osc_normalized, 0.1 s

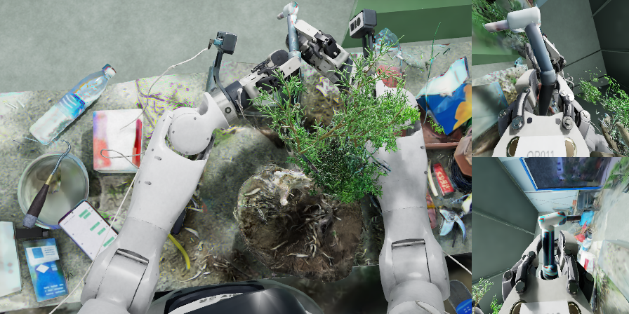R 627 -185 217, 71 66 22, 12 20 -97, 29. L 564 -172 209, 45 -89 8, -47 -16 87, 34. Camera 130 -12 1257, 24 -3 -97, -11 -99 0

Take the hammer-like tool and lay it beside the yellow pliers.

[0.000, 0.000, -0.004, 0.000, 0.000, 0.000, 0.20, -0.003, -0.001, -0.008, 0.000, 0.000, 0.000, 1.00]
